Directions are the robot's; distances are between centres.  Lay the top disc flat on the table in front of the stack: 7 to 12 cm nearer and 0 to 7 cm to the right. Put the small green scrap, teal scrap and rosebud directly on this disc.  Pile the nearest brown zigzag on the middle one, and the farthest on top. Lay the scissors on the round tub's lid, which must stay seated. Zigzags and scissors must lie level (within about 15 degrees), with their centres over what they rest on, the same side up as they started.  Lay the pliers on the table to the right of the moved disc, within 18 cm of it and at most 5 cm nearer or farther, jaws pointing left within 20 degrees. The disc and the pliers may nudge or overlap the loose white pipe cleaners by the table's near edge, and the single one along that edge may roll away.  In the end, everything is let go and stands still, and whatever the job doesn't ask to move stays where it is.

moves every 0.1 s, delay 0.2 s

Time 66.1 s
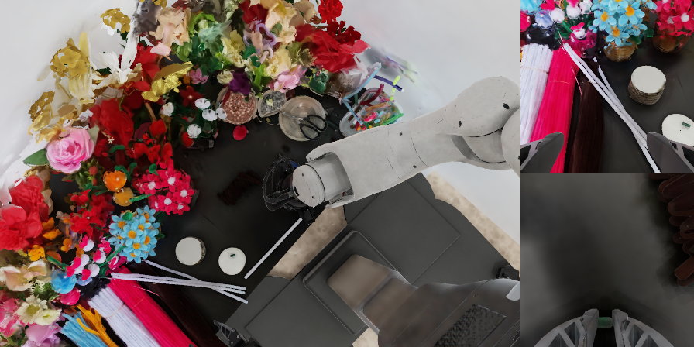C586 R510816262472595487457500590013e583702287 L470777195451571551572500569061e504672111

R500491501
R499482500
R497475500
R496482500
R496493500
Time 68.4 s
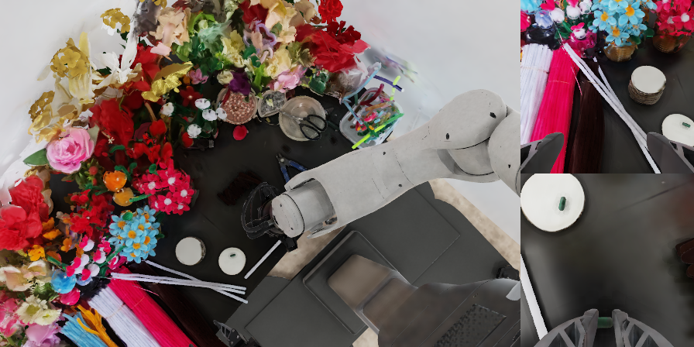C586 R498808245472595486456500590013e576704280 L470777195451571551572500569061e504672111

R483502469500498499500
R484501470
R491501483
R493502487
R493504487
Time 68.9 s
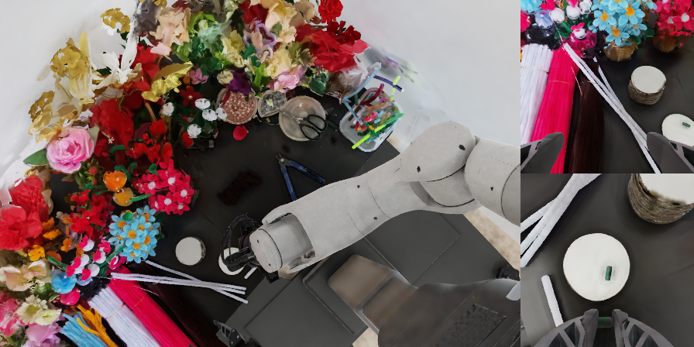C586 R490808231472595485454501589013e567706270 L470777195451571551572500569061e504672111

R492502482
R495503487
R498506493
R500509496
R502509497
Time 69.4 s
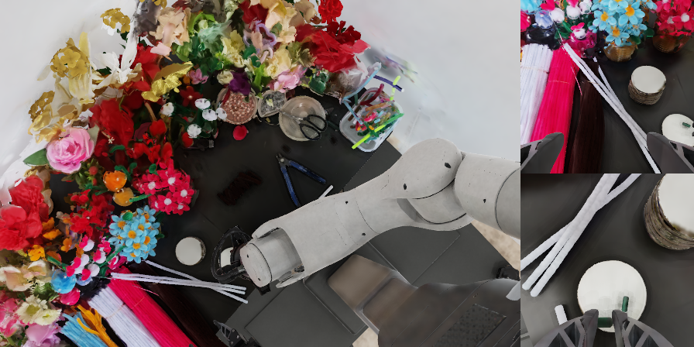C586 R486810227472595486455500589013e562705264 L470777195451571551572500569061e504672111

R502507497
R501506497
R501506496
R502506497
R502506497
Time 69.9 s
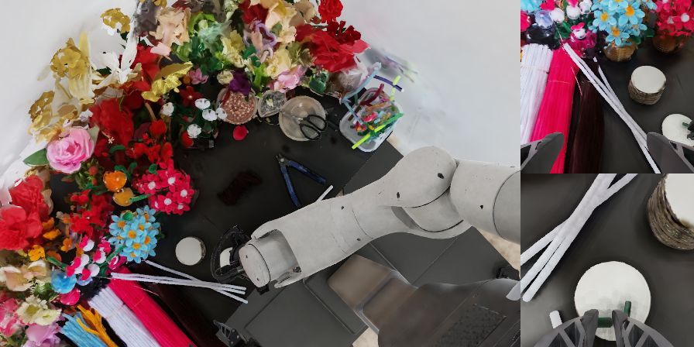C586 R486813227472595486455500589013e561705262 L470777195451571551572500569061e504672111

R502504497
R502502496500499500514
R501501497500499500510
R501501497500499500506
R501500497
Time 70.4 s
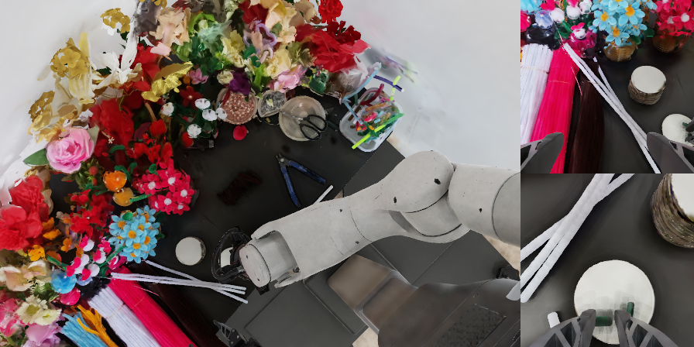C586 R486814226472595486455500589023e560705260 L470777195451571551572500569061e504672111

R501500497
R501500498
hold
hold
hold
